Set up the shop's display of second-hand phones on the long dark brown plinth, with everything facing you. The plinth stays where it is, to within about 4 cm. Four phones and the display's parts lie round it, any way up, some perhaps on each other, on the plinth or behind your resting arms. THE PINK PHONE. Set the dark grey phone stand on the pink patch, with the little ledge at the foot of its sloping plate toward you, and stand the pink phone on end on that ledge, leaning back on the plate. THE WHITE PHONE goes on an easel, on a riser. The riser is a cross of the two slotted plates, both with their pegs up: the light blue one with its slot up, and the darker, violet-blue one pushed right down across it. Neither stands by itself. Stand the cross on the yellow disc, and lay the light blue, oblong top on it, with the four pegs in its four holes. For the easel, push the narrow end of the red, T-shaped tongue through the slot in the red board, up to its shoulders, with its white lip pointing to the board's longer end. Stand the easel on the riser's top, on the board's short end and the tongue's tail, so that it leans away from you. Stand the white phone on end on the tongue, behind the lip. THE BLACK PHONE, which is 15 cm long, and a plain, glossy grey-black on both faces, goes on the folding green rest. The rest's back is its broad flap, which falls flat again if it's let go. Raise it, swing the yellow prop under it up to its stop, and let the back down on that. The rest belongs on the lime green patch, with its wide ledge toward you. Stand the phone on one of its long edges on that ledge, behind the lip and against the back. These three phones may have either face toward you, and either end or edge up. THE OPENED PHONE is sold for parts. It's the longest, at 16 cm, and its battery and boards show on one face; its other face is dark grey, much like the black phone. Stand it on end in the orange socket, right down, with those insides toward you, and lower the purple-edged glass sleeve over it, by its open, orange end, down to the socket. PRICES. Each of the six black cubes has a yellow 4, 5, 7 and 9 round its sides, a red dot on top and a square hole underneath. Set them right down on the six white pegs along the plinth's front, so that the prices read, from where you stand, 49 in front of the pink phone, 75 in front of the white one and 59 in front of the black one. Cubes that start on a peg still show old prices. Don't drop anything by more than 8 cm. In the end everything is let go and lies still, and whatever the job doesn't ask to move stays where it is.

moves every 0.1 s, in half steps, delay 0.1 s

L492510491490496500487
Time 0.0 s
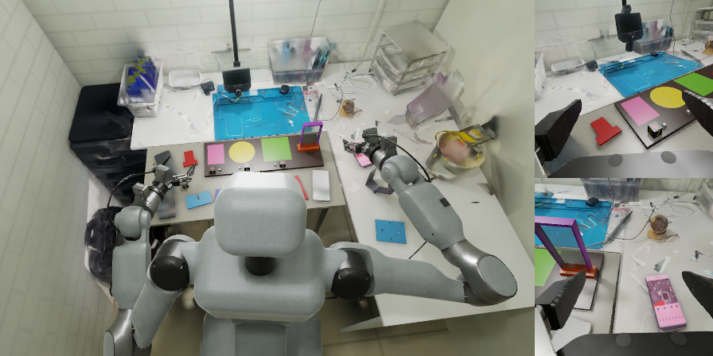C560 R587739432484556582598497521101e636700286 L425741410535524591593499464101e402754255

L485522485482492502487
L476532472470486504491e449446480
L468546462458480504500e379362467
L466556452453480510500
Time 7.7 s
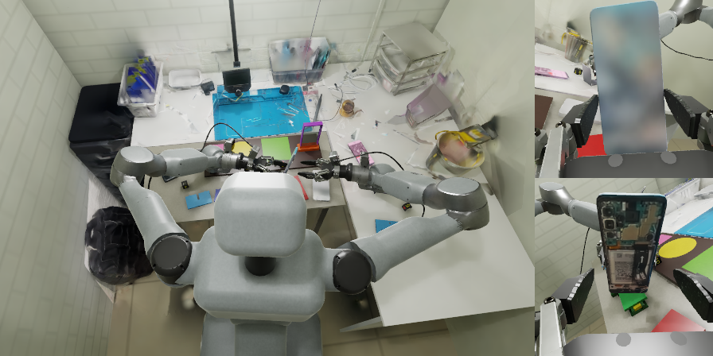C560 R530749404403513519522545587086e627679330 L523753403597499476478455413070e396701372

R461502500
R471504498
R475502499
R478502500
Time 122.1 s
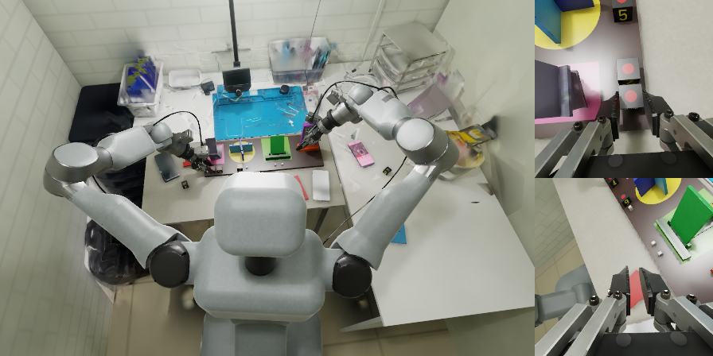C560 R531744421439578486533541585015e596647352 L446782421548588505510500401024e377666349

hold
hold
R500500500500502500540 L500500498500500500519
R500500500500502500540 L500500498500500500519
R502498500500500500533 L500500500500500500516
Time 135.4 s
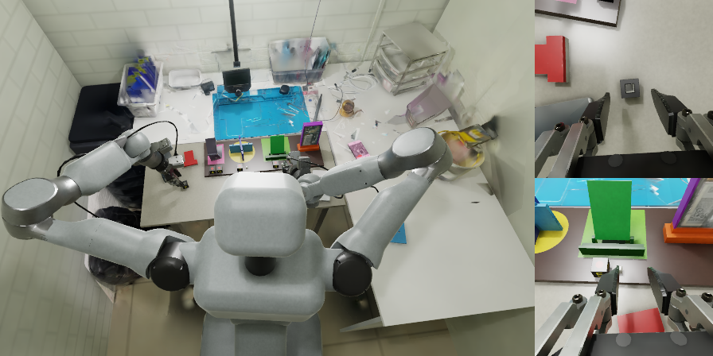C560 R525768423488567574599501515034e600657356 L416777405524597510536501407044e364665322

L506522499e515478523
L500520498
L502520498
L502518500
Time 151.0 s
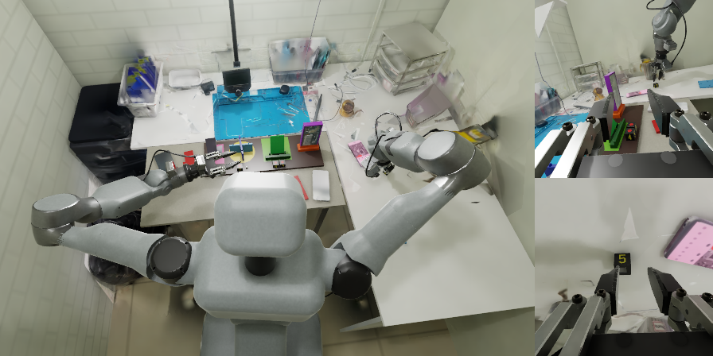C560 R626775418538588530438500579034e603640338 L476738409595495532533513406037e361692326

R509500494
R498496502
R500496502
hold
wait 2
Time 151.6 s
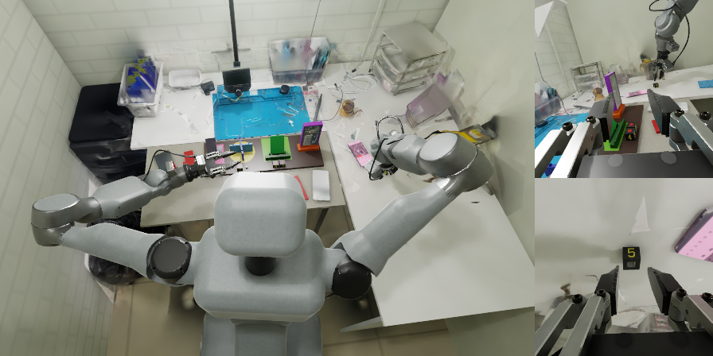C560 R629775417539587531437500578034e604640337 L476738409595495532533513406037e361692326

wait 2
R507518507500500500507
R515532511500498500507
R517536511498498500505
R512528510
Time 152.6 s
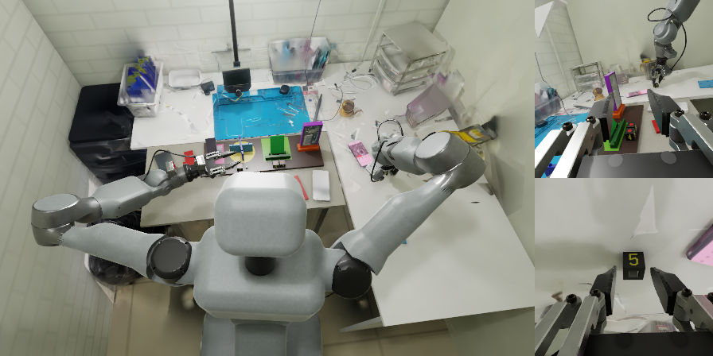C560 R632782420539587532437500578041e605645342 L476738409595495532533513406037e361692326

R505516505
R503514505
R503512505
R501506504
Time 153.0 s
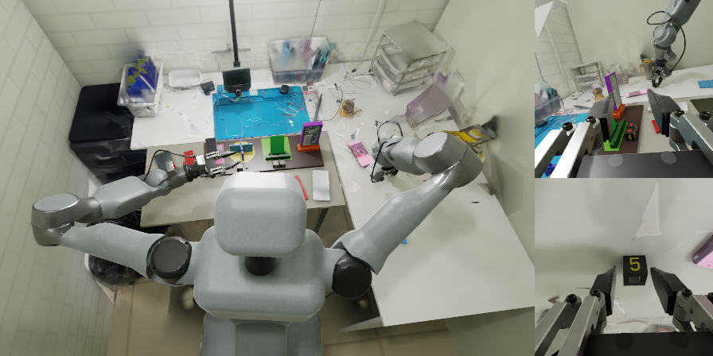C560 R634785421539587531437500577041e605647343 L476738409595495532533513406037e361692326

hold
hold
hold
R498502502500498500460 L500500500500500500513
R500502500500500500460 L500500500500500500513
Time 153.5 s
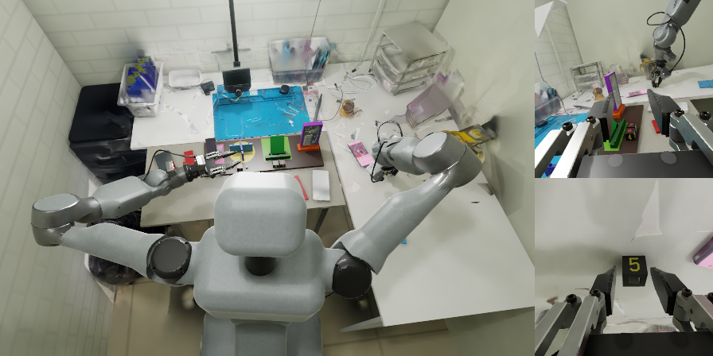C560 R634785421538587532437500577035e605647344 L476738409595495532532513406039e361692326

R500502498500500500472 L500500500500500500509
R500500498500500500477
R500500500500500500477
R500500500500500500477
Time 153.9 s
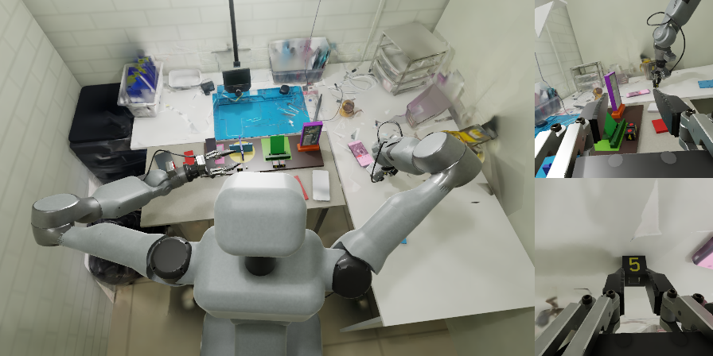C560 R634786422538587532436500577023e605647343 L476738409595495532532513406049e361692326

hold
R500480500 L515500501495504503500
R500460500 L531500500487510505500
R475440499506500511490 L555492501479520508500
R448432496511498522490 L572492504472526514500
R417444492516496538490 L581488508468528515500
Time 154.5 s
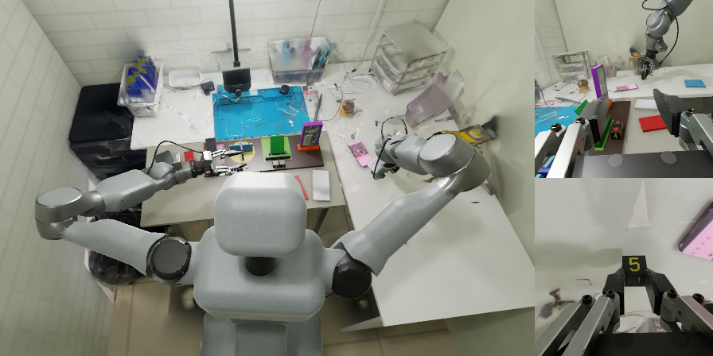C560 R630778421533588534436495577023e607643336 L484739409597504522522500403049e364691332

R396456493520496549490 L587490507466530515500
R389464488519496553490 L583492508469530517500
R387462488521494553490 L577492509473528516500
R388462490521494551490 L557494509480520510500
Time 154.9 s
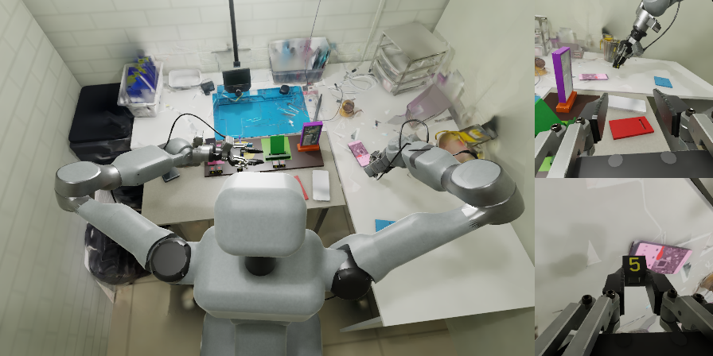C560 R609769419501589546441463572023e617643317 L501739409598518498502476403049e373686349

R387464488519496551490 L540496508485514507500
R387462488521496551490 L518500507493506506500
R389464486521496553490 L507496505
R387464486519494553490
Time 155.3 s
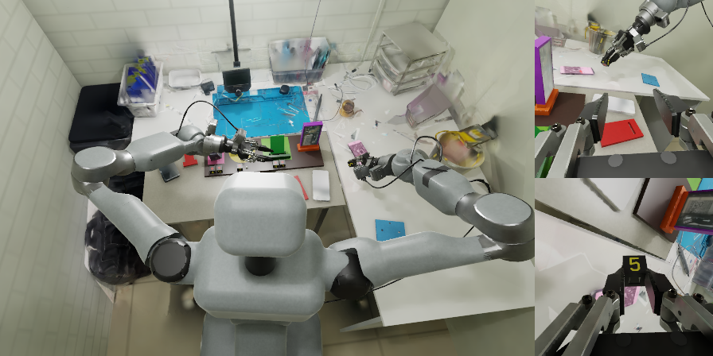C560 R585762417467574558459433562023e627654302 L508738410597522487495468405049e380684359

R389466488519494551490
R389466488521496551490
R389466484519496551490
R386466482519494551490
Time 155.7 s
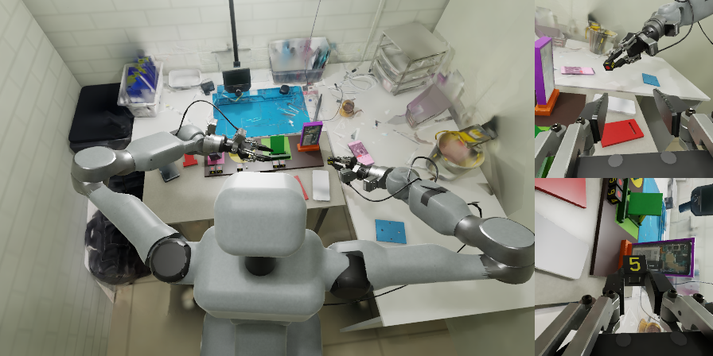C560 R562754415441547566487414549023e633671294 L508738410597523488495468405049e380684359

R389466484519494551490
R389466486519494553490
R389460488519496553490
R396460493519496553490
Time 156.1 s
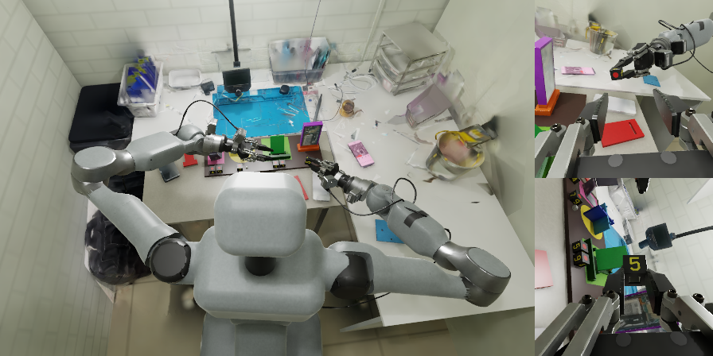C560 R538748412427512568519409537023e634706288 L508738410597523488496468405049e380684359

R398460490520494549490
R426474497514498538490
R446480497510498527490
R476490501505498513490e482530510
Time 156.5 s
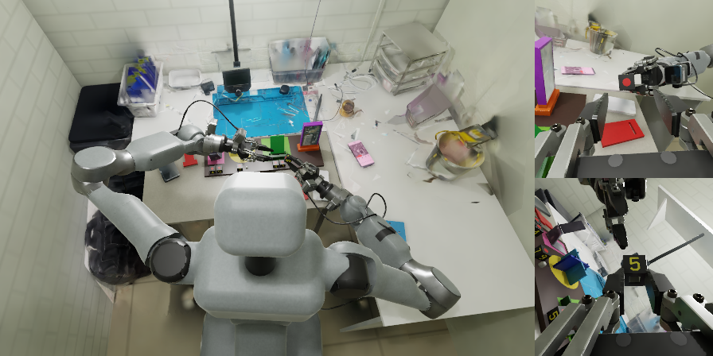C560 R520741410426481565546415527024e622739285 L508738410597523488495468405049e380684359

R494498501e500502508
hold
hold
hold
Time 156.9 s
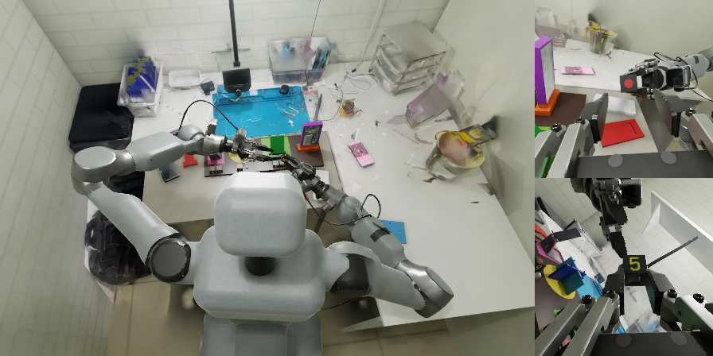C560 R518740410427477564549417526024e620743286 L508738410597523488495468405049e380684359

L520504498498502498491
L536508497498502498491
L538508496498500500493
L528504496
L523504493
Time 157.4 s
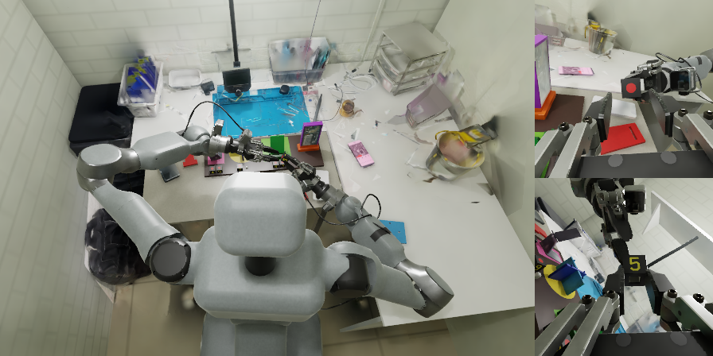C560 R518740410427477564549417526024e620743286 L514739410597523487496467406041e383685362

L522504496
L520502496
L518500496
L516502497
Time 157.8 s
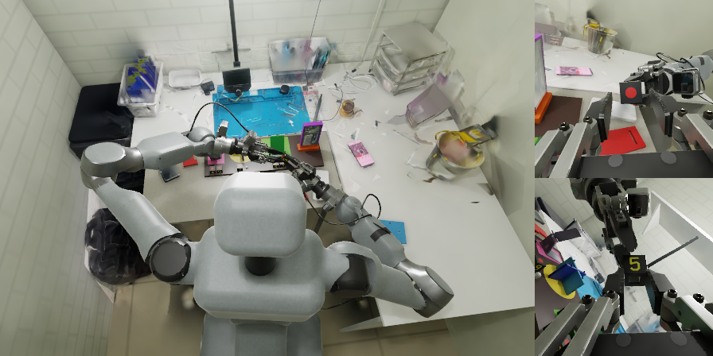C560 R518740410427477564549417526024e620742286 L518740409596523487495467406040e385685363

L516502497
L514500497
L510498498
L504498499
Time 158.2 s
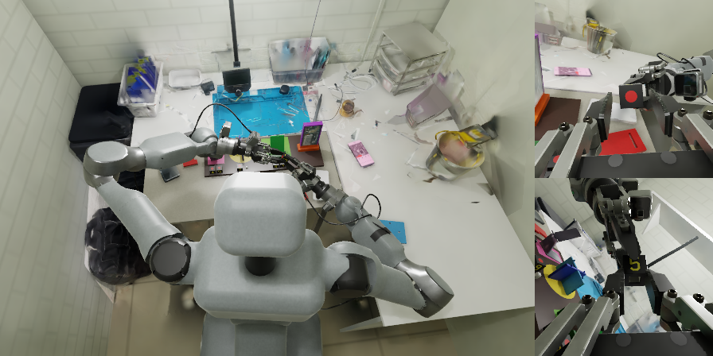C560 R518740410427477564549417526024e620742286 L520741409596523487495467406040e386685364

hold
hold
L502498500500500498460
L502498500500500498460
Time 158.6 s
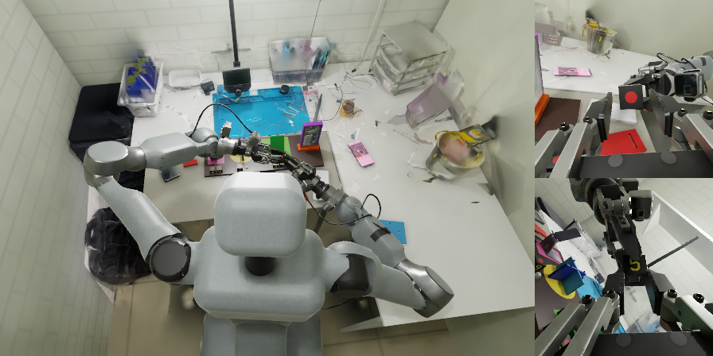C560 R518740410427477564549417526024e620742286 L520741409597523487495467406034e386685365

L502500500500502498472
L502500500500502500477
L500498500500500500477
L500498498500500500477
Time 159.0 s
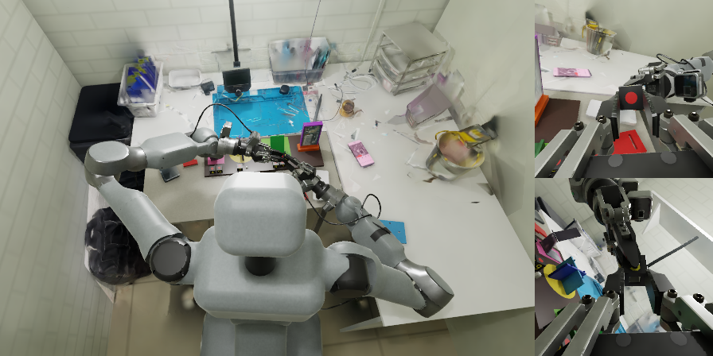C560 R518740410427477564549417526024e620742286 L521741409597522487495466406024e386686365

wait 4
R500500500500500500514
R500500500500500500514
R500500500500500498512
hold
hold
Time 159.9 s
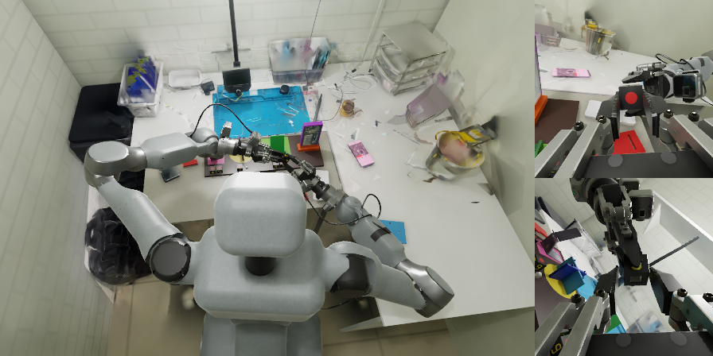C560 R518740410427478564548417527036e620742286 L521740408597522486495466406024e386686365

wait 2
R511504492
R521506483
R529512472
R534514467
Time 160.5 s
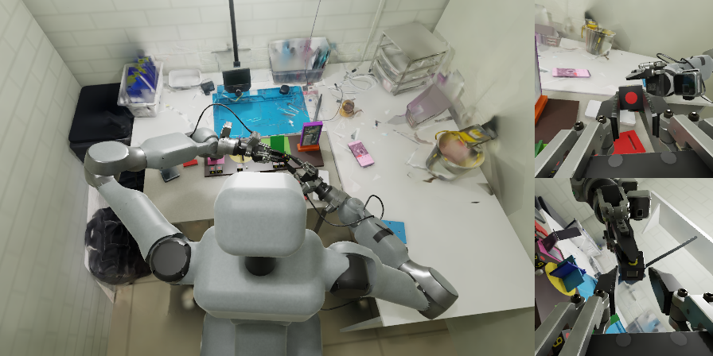C560 R521740408427478564549417526036e622739284 L521740408597522487495466406024e386685365

R532514467 L487512507502500510490
R527514472 L476522511506500519490
R513508483 L456534523511500533490
R503506493e509482506 L444546526513502544490
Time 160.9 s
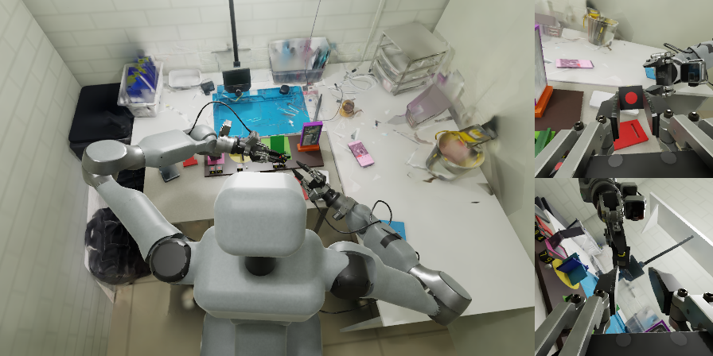C560 R527742403427478564548417526036e626732280 L517744410594533487497468405024e386682364

Re508486511 L435548532514502550490
R498504498 L433550532515502554490
L433550532517502554490
L433550532517502552490
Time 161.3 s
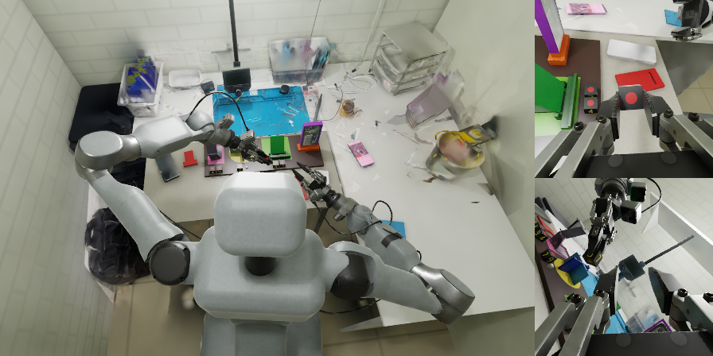C560 R527743402427478564548417527036e627730281 L503756416574566490506479402024e388671363

L433552530515502552490
Re506488511 L434552528515502554490
Re508488511 L436548527515502552490
L438548525512502549490
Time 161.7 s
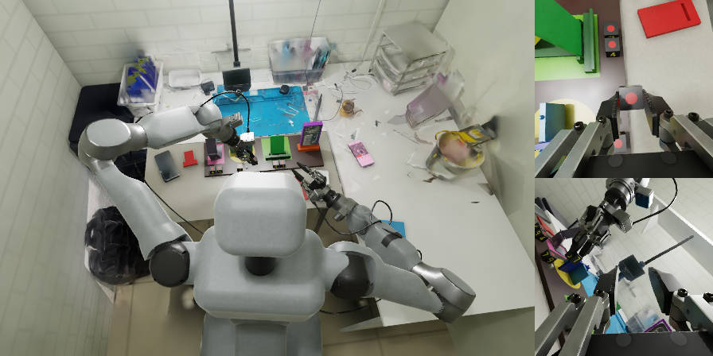C560 R527743402427478564548417527036e627729281 L488767422543590499511493401024e396660366

L460550514508502531490e559464519
L481550508505502513490e548478517
L486532501502500508490
L494512499
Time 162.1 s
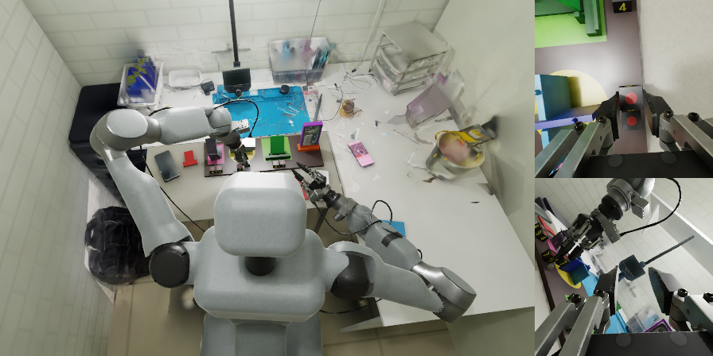C560 R527743402427478564548417527036e627729282 L482776425525597503510501401024e406654369

hold
hold
hold
L502510500500502498490
L502516500
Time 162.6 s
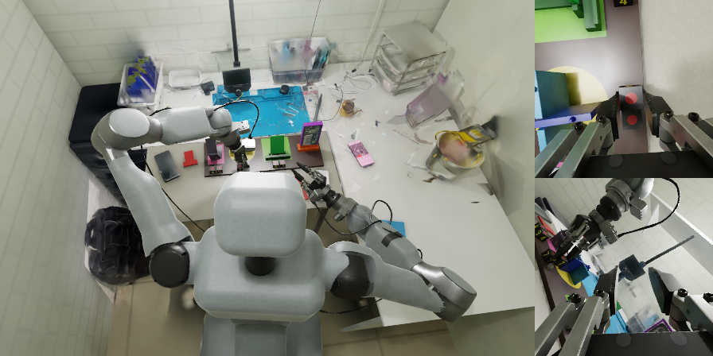C560 R527743402427478564548417527036e628728282 L481777425525597503510501401024e407654369

L498514500
L498512502e521486504
L500514502e526484505
L496510501
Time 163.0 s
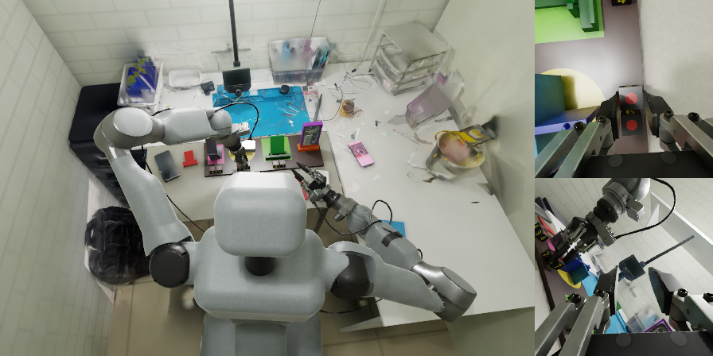C560 R527743402427478564548417527036e628728282 L482779425526597503510500401024e409654370

L498512498
L500514500
L500512498e517494505
L500506500e517492503
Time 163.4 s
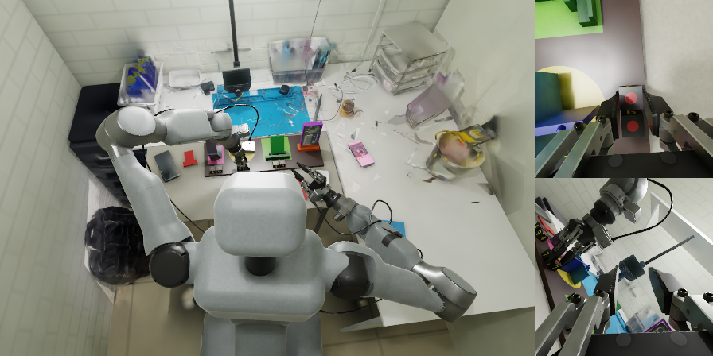C560 R527743402427478564548417527036e628728282 L481782425525597503510501401024e410654371

hold
hold
hold
L500500500500500500514
L500500500500500500512
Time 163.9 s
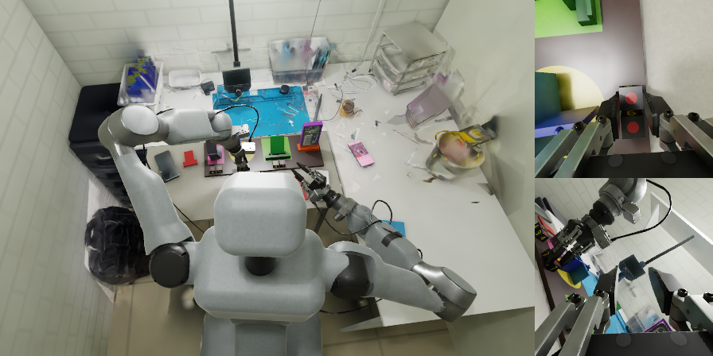C560 R527743402427478564548417527036e628728282 L481782425525597503510501400024e412653371

L500500500500500500510
hold
hold
hold
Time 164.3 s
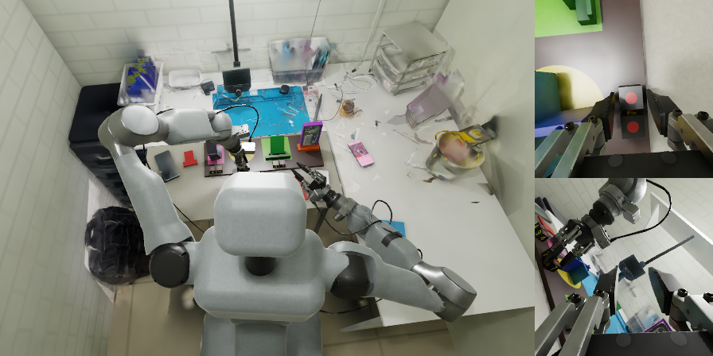C560 R527743402427478564548417527036e628728282 L481782425525597503510501400034e412652371

hold
L496482501
L492462500
L477442497500502502500
L464434493501506504500
L427462492506526511500
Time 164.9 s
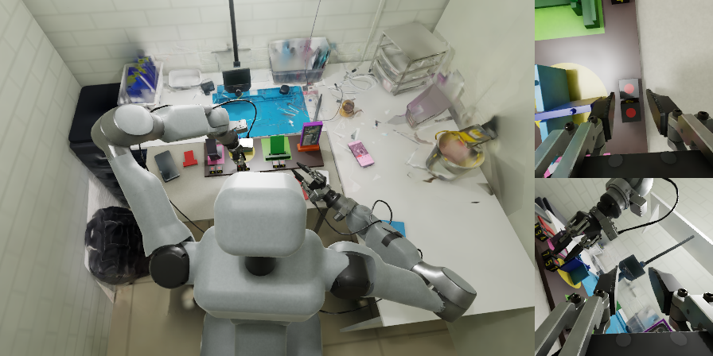C560 R527743402427478564548417527036e628728282 L478774425524597503508500400034e410648367

L396494489510542518500
L381510479508544521500
L383508479510546520500
L383508479510546520500
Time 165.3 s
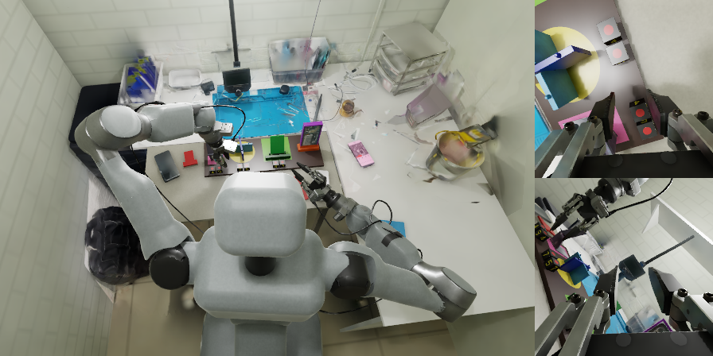C560 R527743402427478564548417527036e628728282 L458771423513599505477508403034e406642360

L385508476508546521500
L385508478508544521500
L388508480510544518500e457494458
L387510478510546518500e450500455
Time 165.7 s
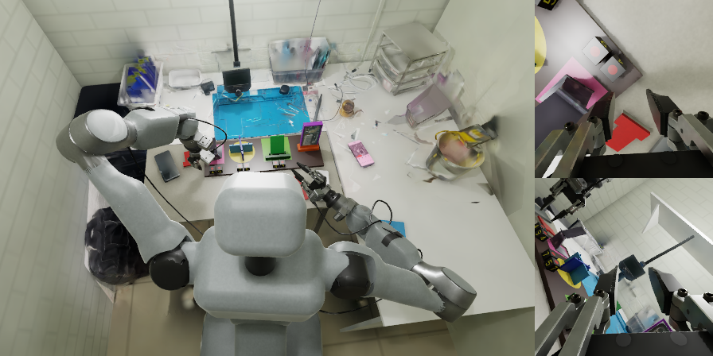C560 R527743402427478564548417527036e628728282 L433773420500599511443508418034e400638353

L389510478508546519500
L396510478508542519500
L400508480509540516500
L427508480506530511500
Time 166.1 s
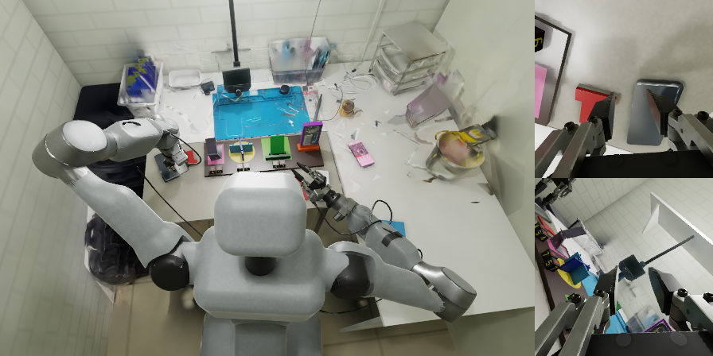C560 R527743402427478564548417527036e628728282 L410774417490597520418503443034e392638344

L447506482504520507500
L476502491501510504500e480508482
L494502493e486508493
L504502499
